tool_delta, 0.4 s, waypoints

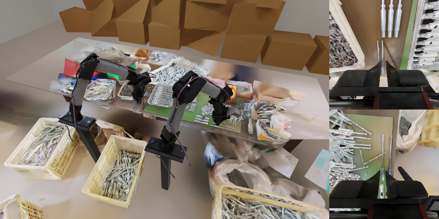R 337 816 696, 44 89 -16, -31 -1 -95, 17. L -182 822 906, 9 95 31, 94 2 -34, 16. Camera 839, 0 71 71, 100 0 0

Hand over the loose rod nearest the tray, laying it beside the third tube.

R536491463511509506499 L499500504500500500496
